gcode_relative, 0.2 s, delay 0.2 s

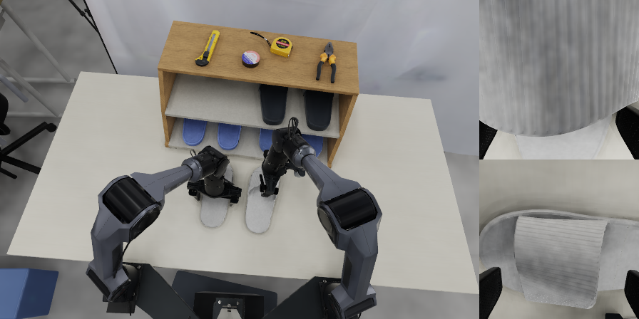R 325 -88 55, -14 10 -98, -99 6 15, 99. L 258 72 16, -17 1 -98, -6 -100 0, 98. Camera 2 -4 893, 42 1 -91, 8 -100 3

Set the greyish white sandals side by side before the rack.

T1 G91 G1 X-0.3 Y-1.1 Z18.0 A0.6 B-2.7 C1.4 S99.3
T2 G91 G1 X0.0 Y0.0 Z0.0 A0.0 B-0.1 C0.1 S99.2
